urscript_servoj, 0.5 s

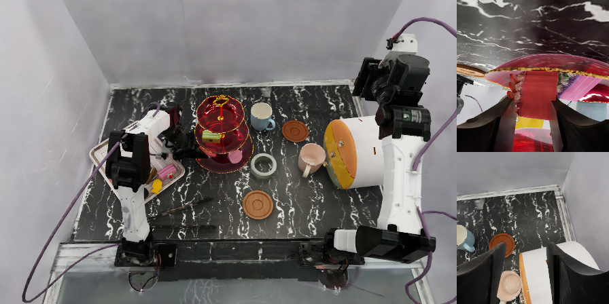R joints -8 76 97 -39 -2 0, 379 -361 408, 94 -13 -32, -14 -99 0, 48. L joints -10 121 89 -62 29 -105, 364 123 60, -14 -46 -88, 98 4 -18, 31. Camera -161 9 965, 50 2 -86, -1 -100 -3
servoj([-0.1457, 1.3308, 1.6883, -0.6876, -0.0264, 0.0005]) # right
rq_move(125) # right
servoj([-0.1694, 2.1165, 1.5558, -1.0762, 0.5064, -1.8247]) # left
rq_move(171) # left

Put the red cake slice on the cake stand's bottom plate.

servoj([-0.1764, 2.1383, 1.5736, -1.0745, 0.4812, -1.8639]) # left
rq_move(255) # left
